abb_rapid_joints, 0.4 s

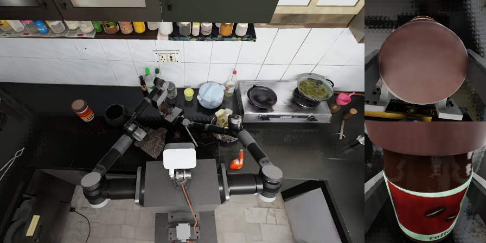R joints -30 98 -7 -47 -47 12 119, 684 141 46, 62 74 -27, 76 -64 0, 51. L joints -152 -107 127 -34 -25 94 -94, 689 146 102, 0 0 -100, 86 -50 0, 53. Camera -177 -12 1358, 50 0 -87, -3 -100 -2
T_ROB_R: MoveAbsJ [-29.5,98.0,-6.9,-47.2,-46.6,11.9,119.0], vmax, fine, tool0;
T_ROB_R: g_MoveTo 51.0;
T_ROB_L: MoveAbsJ [-152.4,-107.4,126.6,-33.8,-24.7,94.4,-94.4], vmax, fine, tool0;
T_ROB_L: g_MoveTo 53.0;

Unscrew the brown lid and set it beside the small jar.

T_ROB_R: MoveAbsJ [-29.6,98.1,-7.0,-47.4,-46.8,12.0,118.8], vmax, fine, tool0;
T_ROB_R: g_MoveTo 10.9;
T_ROB_L: MoveAbsJ [-152.7,-107.1,127.2,-34.9,-25.3,95.5,-94.8], vmax, fine, tool0;
T_ROB_L: g_MoveTo 12.1;
